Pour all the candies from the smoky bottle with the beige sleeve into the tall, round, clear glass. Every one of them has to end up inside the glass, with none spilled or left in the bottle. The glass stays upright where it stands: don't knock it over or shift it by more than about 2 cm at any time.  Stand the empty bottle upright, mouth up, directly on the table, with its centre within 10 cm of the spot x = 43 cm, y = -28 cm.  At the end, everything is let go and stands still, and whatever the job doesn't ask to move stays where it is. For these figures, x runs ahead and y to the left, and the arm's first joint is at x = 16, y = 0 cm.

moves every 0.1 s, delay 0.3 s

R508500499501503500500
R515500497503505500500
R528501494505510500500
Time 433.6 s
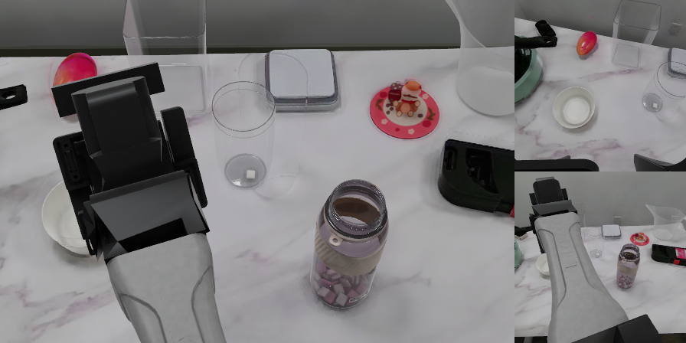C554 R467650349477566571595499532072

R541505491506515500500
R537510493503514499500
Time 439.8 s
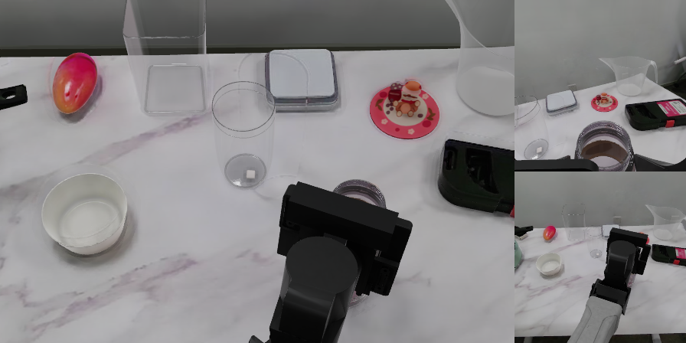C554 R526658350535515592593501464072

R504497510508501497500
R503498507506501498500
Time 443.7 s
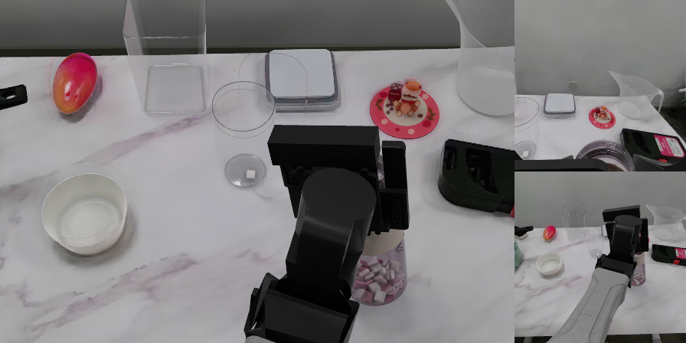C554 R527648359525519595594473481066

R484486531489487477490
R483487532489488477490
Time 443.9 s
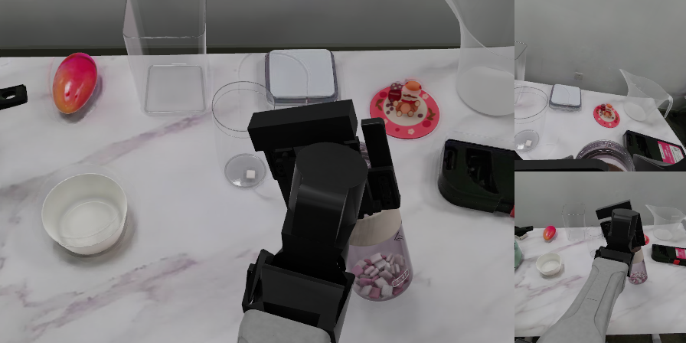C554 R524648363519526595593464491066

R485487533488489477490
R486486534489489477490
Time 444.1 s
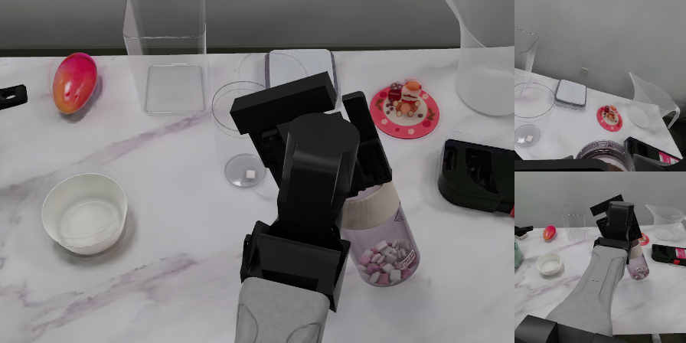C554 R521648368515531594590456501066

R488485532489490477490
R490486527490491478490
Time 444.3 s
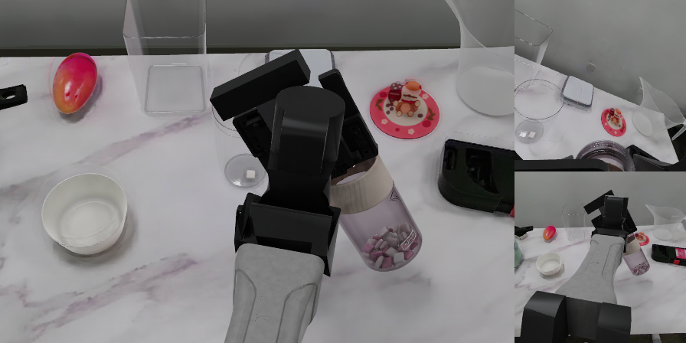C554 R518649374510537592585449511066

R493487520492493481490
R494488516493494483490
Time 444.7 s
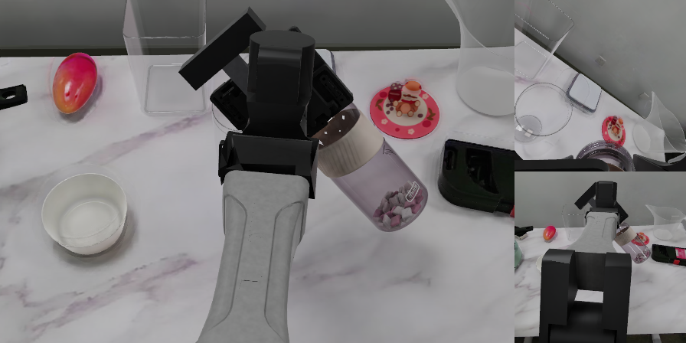C554 R514649384507547588573438527066

R496487511495495487490
R497487508497496489490
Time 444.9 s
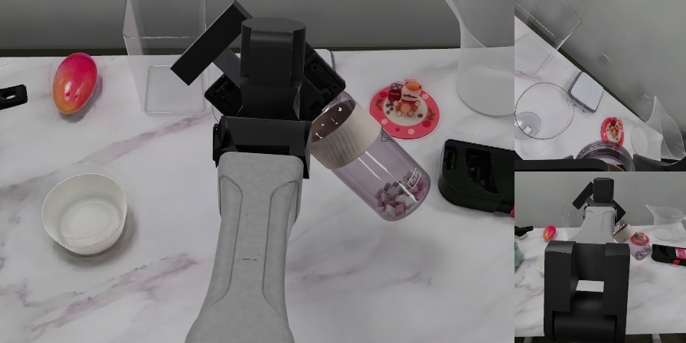C554 R513649387507551586569435533066

R497486508496496488490
R497486508496495487490
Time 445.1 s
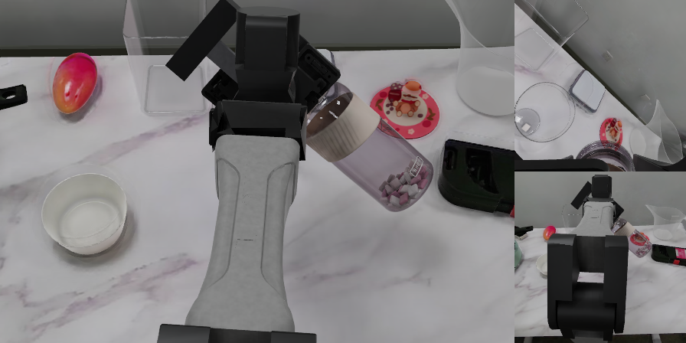C554 R512650389507554584565434538066

R496486510495494485490
R497486507497495487490
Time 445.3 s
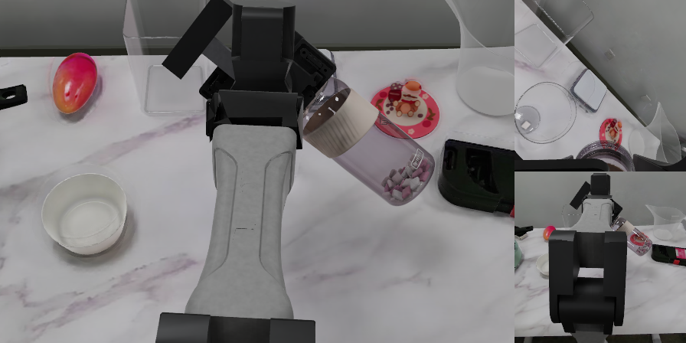C554 R511650390506556582562433541066

R499487505497495488490
R500487503496496488490
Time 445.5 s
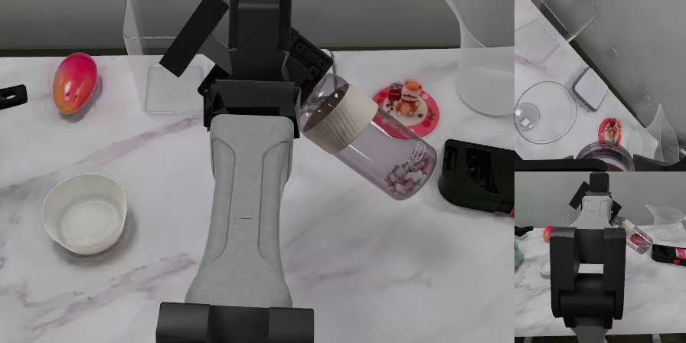C554 R511650391507558581558432544066

R501486503498497490490
R500485503500498492490
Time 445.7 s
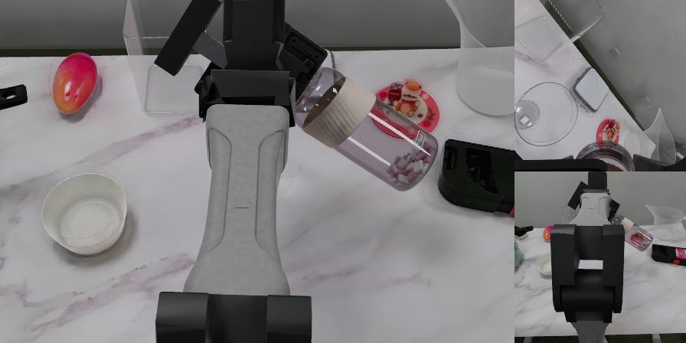C554 R510650392507560579554431548066

R500486502501498493490
R500485502501499494490
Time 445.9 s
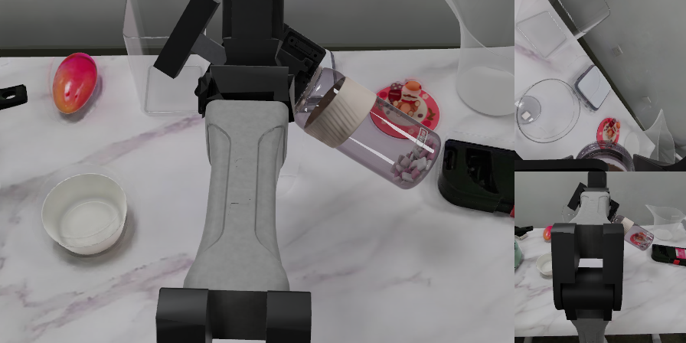C554 R510650392507562578552431551066

R500484503502499494490
R499484504503499495490
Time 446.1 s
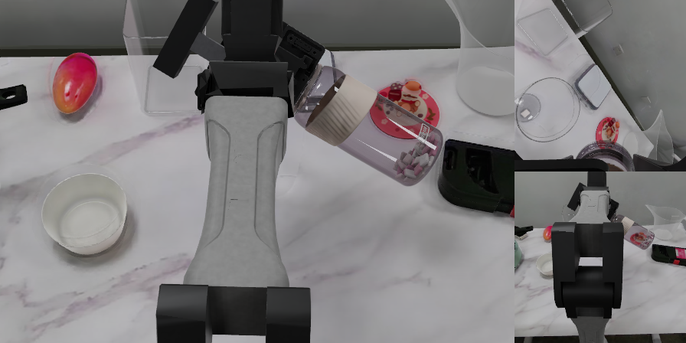C554 R510650392507563577550431552066

R499484504503499495490
R499484504503499495490
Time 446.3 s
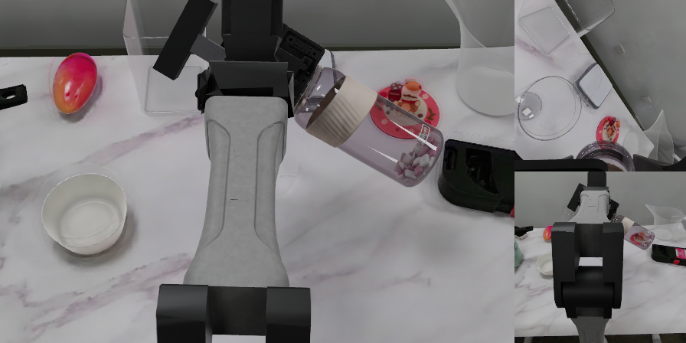C554 R511650392507564577550431553066

R499484504503499495490
R499484504503499495490
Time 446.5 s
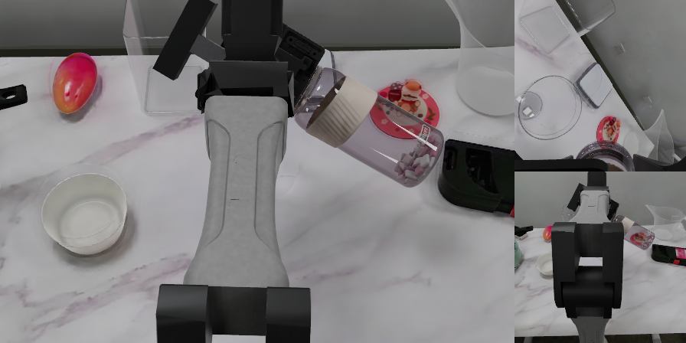C554 R511650392507564576550431553066

R499484504503499495490
R500485504503499496490
R500489503502500497490
R501495501
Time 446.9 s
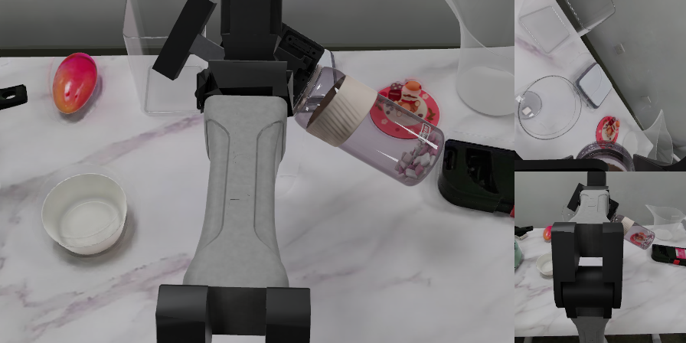C554 R510650392508564577549430553066

hold
hold
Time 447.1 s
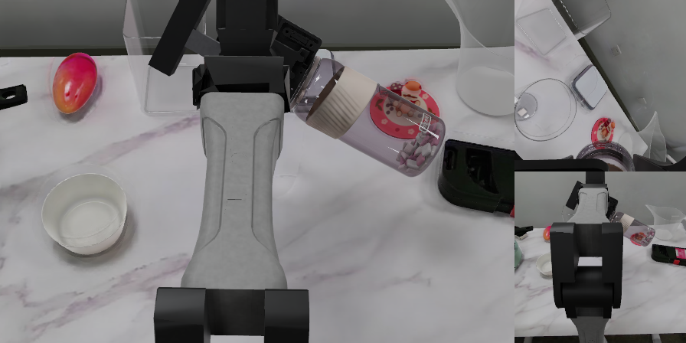C554 R510647393508562578547429552066

hold
hold
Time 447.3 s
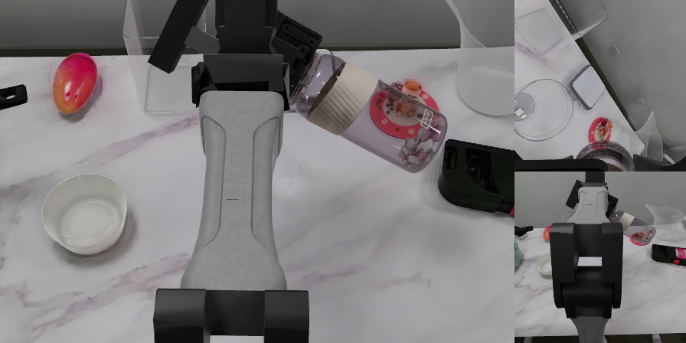C554 R510646393509562578547428551066

hold
hold
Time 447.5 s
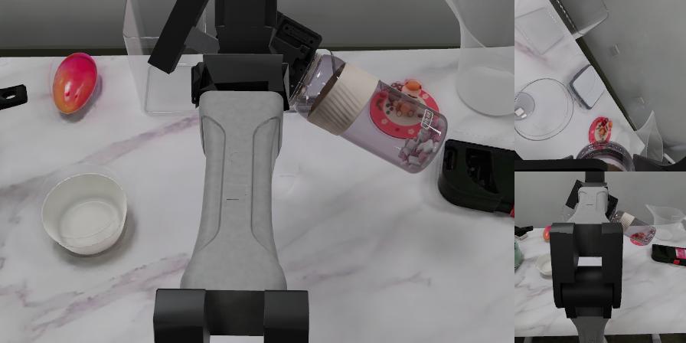C554 R510646393509562578546428551066

hold
hold
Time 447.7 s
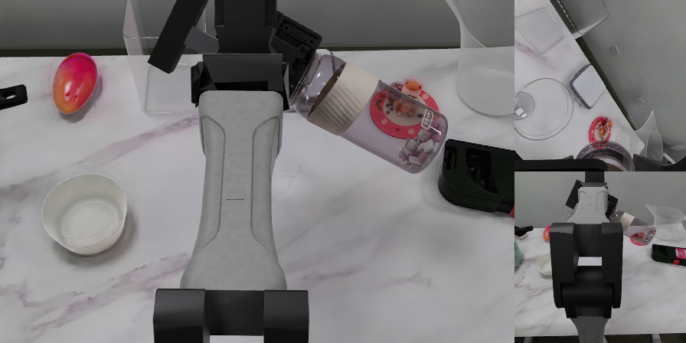C554 R510646393509562578546428551066

R498502501499500497490
R496504502497499494490
R493507503494499489490
R491510503492499485490
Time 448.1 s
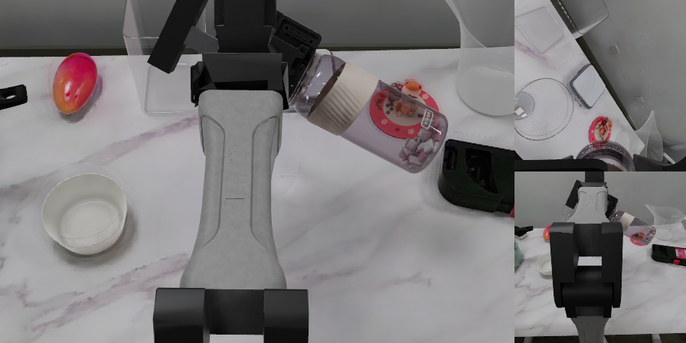C554 R510646393510562578546428552066

R492511502491500482490
R494512501490501481490
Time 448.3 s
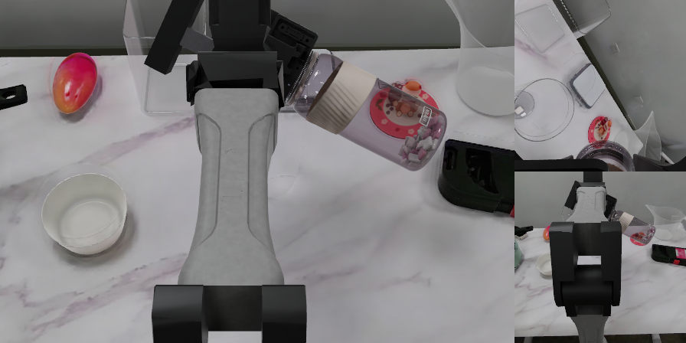C554 R509647393511563577543427553066

R498509499491502481490
R501507498492503482490
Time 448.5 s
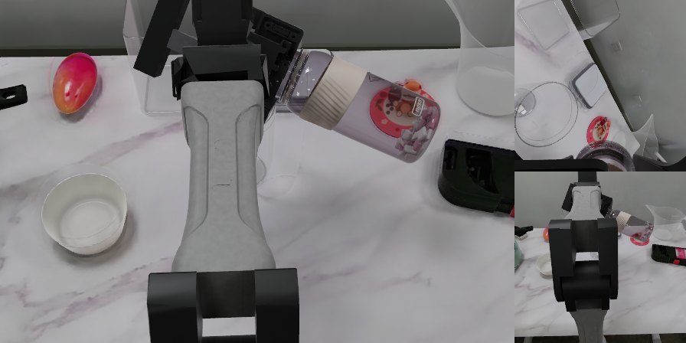C554 R506648395514565575537426556066

R504505497493503484490
R504504497494503485490
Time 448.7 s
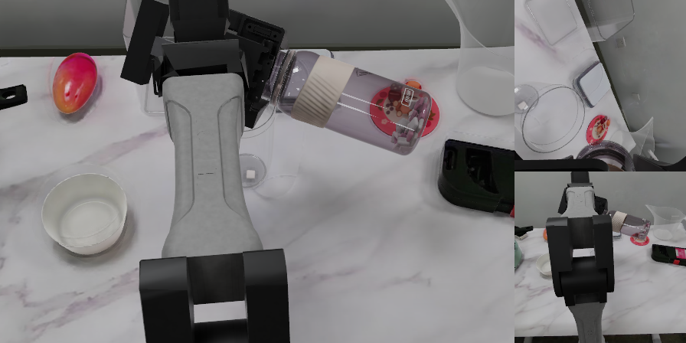C554 R504650396519567572530426560066

R505503497494503487490
R504503497495502488490
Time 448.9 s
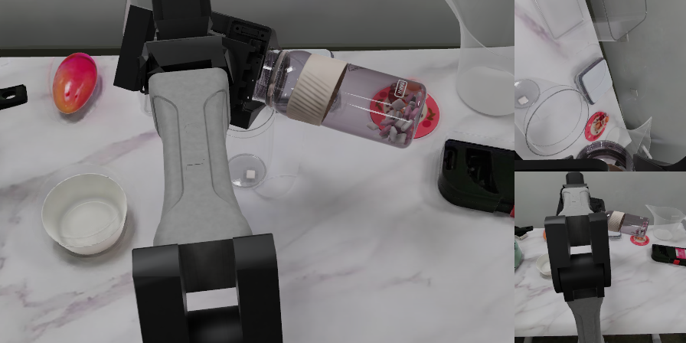C554 R503652396524568569524426563066

R504503497495502489490
R504503497495502489490
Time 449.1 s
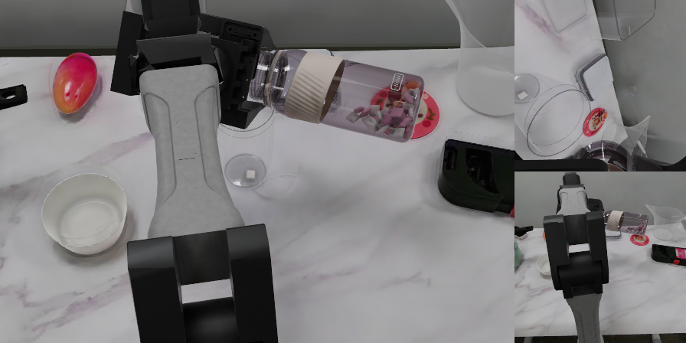C554 R502652397529568568520427565066

R504502497495502489490
R503503497496502489490
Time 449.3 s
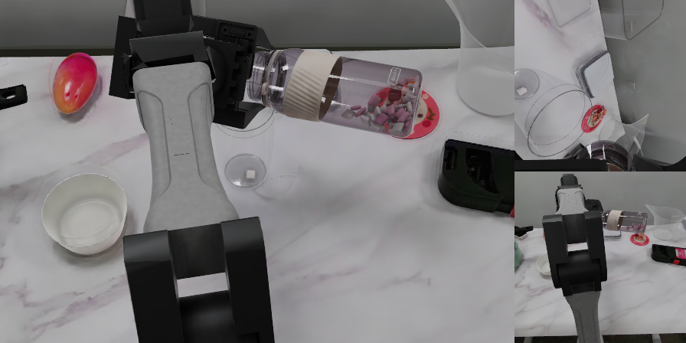C554 R502653397532568566516427567066

R504503496496502489490
R504503496496502489490
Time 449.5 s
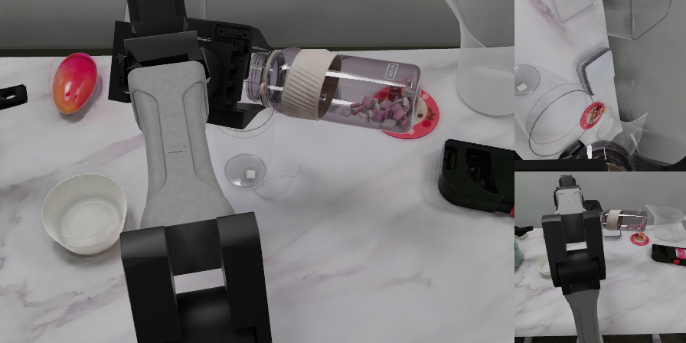C554 R502653397535567565513428568066

R504503497495502489490
R504503497495502489490
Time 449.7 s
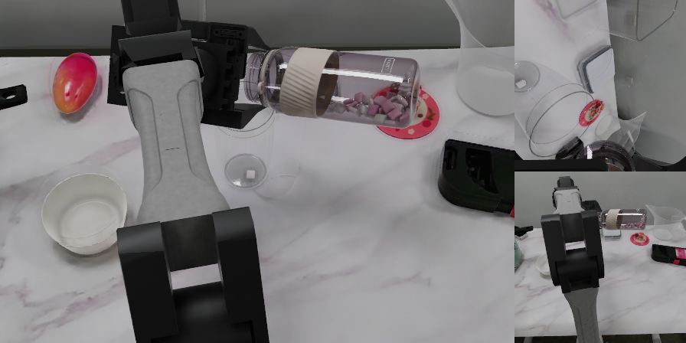C554 R501653397538567564509429569066

R504502497496502489490
R504502496496502489490
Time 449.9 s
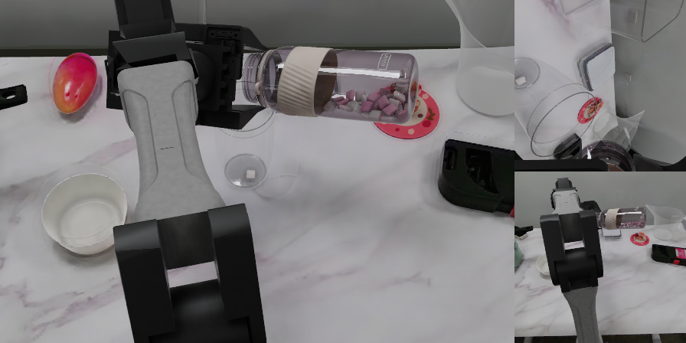C554 R501653397541566563506429570066

R504502496496502489490
R504503497495502489490
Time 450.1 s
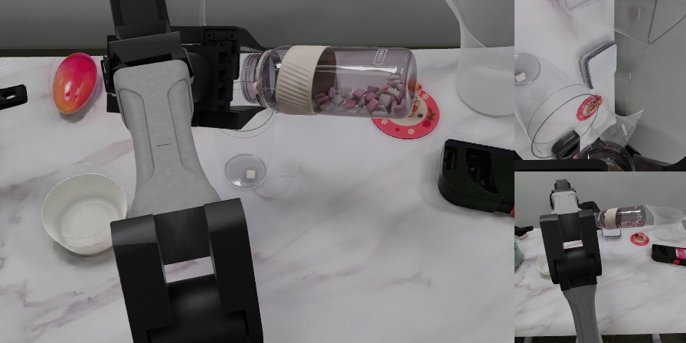C554 R501654397544565561503430572066

R503503497495502489490
R503502497496502489490
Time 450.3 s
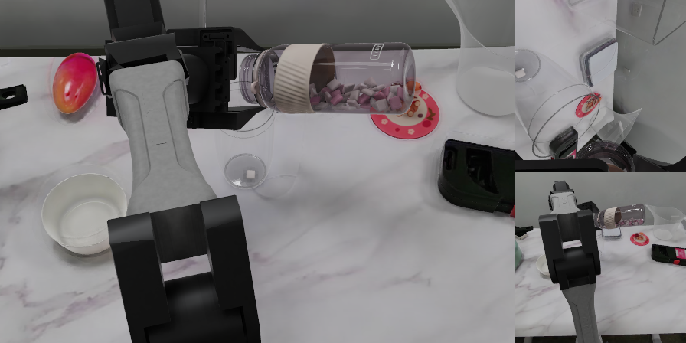C554 R501654397547564561500431573066

R503500496496502489490
R503499497496502488490
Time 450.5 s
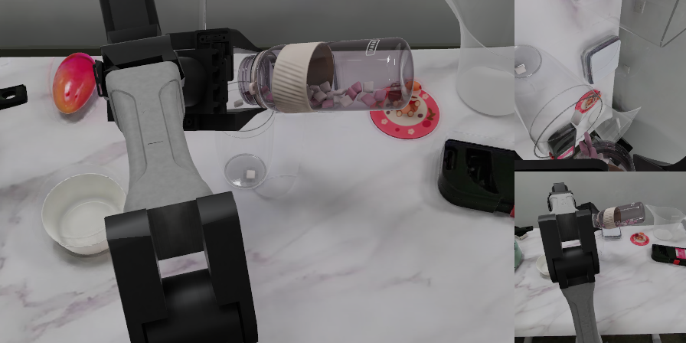C554 R501655398550563559497433574066

R503499497495502488490
R503500497495502487490
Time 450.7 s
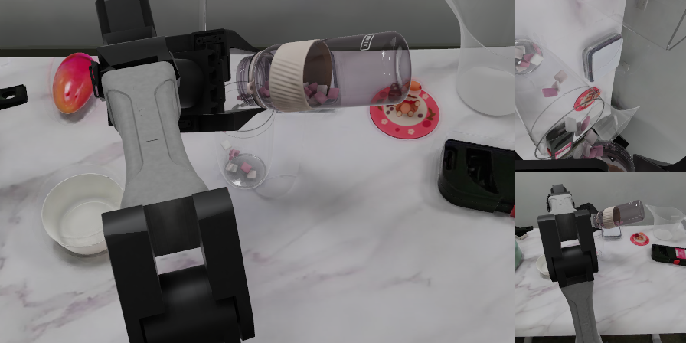C554 R500655398553562558493435575066

R502500497494502486490
R502500496494502485490
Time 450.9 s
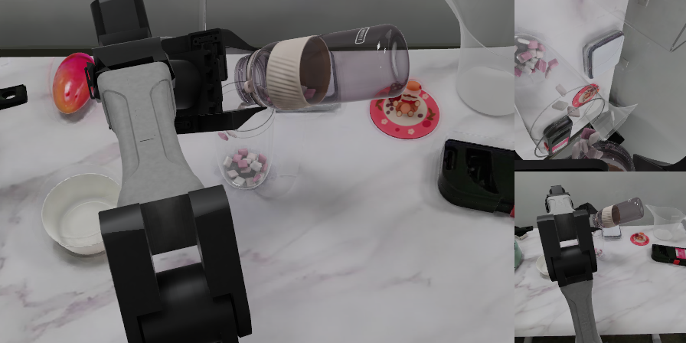C554 R500654398556560557490436576066

R502499497494502485490
R502499496493502484490
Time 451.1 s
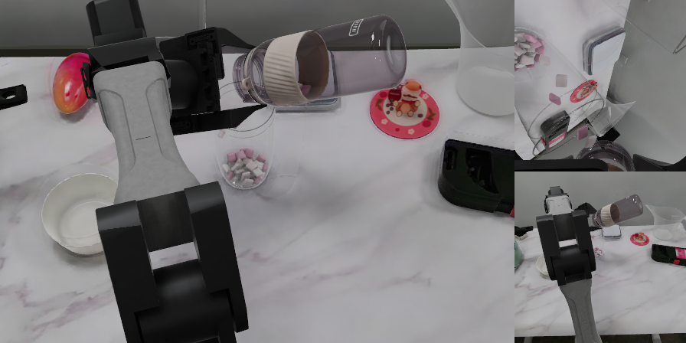C554 R500654398559558556487438577066

R502498497493502484490
R502498497493502484490
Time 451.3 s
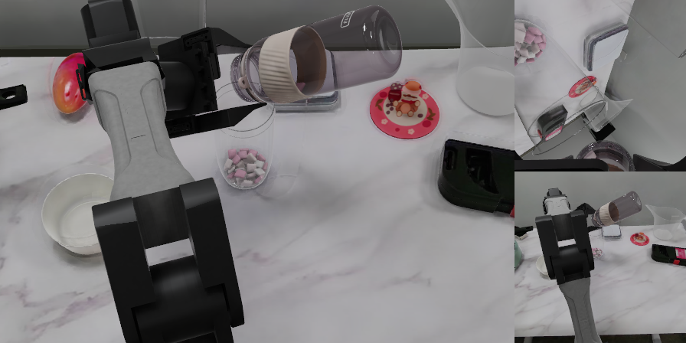C554 R499654398563555555482441579066

R502499496493502484490
R502499496494501484490
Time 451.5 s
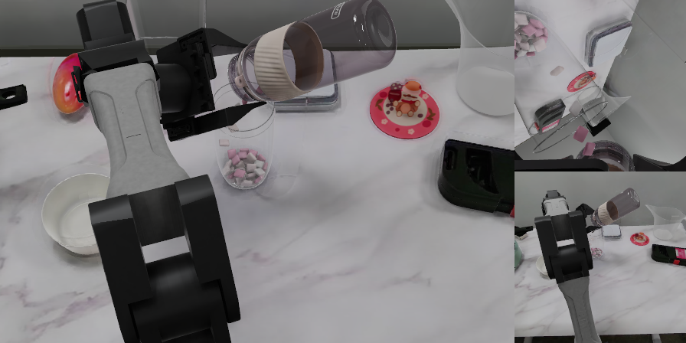C554 R499653399566552554478445580066

R501499496494501484490
R501500497494502484490
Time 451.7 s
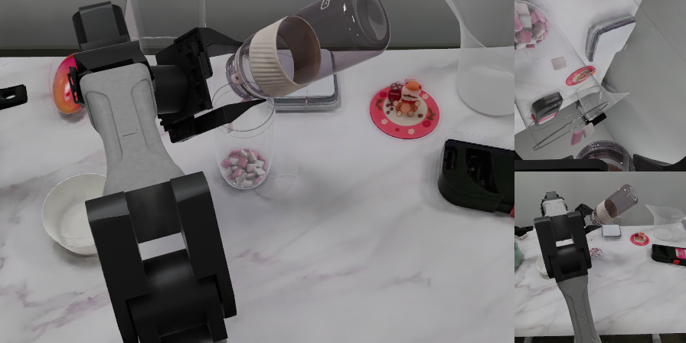C554 R499653399570549552475449582066

R501503497494502485490
R501506498494502486490
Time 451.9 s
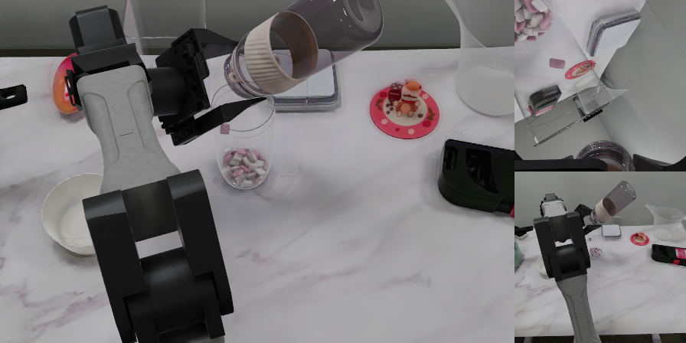C554 R498652399573545551471453583066

R502505498496501490490
R502504497498502494490
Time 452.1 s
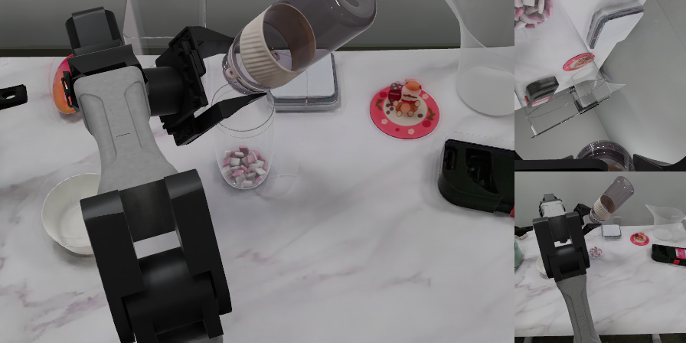C554 R498650399576541550467457584066

R502505497499502496490
R502507497
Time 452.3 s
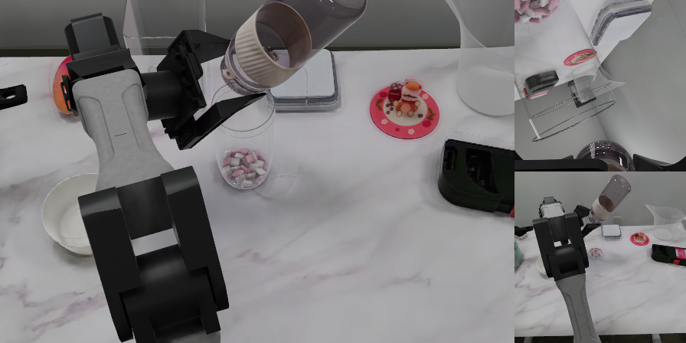C554 R498651399579538549465462586066

R502507497
R502507497
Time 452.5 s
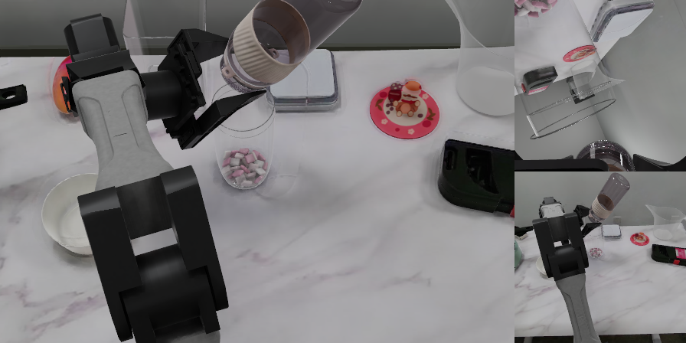C554 R498650399580536549464463586066

R502507497
R502507497
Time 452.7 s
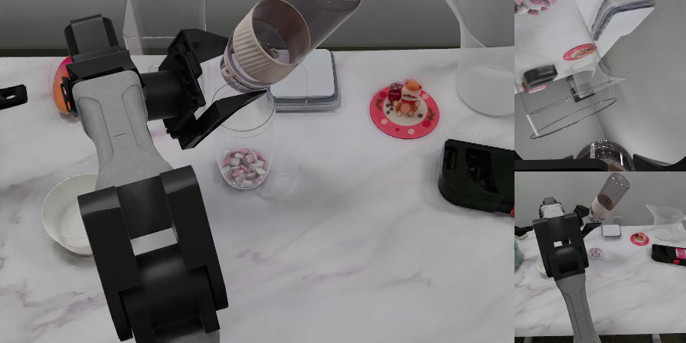C554 R498650399580535548464464586066

R502508497
R502508497
R502508497
R502507497
R502508497
R502508498
R501508498
R502508498
R502508498
